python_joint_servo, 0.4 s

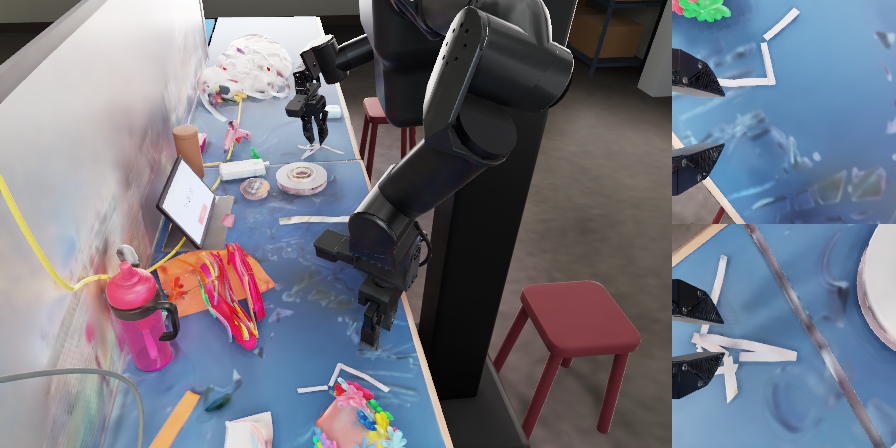R joints 36 -35 -14 -103 51 25 72, 128 -520 34, -13 -14 -98, 88 -48 -5, 28. L joints -50 98 -113 -126 59 30 6, 78 387 78, -1 -12 -99, -60 -79 10, 47. Camera 228 1046 815, -9 -81 -58, -99 10 0
right.servo_j([0.635, -0.609, -0.245, -1.795, 0.883, 0.433, 1.256])
right.gripper.move(0.028)
left.servo_j([-0.880, 1.710, -1.968, -2.203, 1.027, 0.531, 0.110])
left.gripper.move(0.047)

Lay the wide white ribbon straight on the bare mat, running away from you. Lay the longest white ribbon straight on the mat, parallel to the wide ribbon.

right.servo_j([0.607, -0.576, -0.237, -1.777, 0.889, 0.482, 1.260])
left.servo_j([-0.864, 1.689, -1.972, -2.160, 0.933, 0.550, 0.117])
left.gripper.move(0.048)
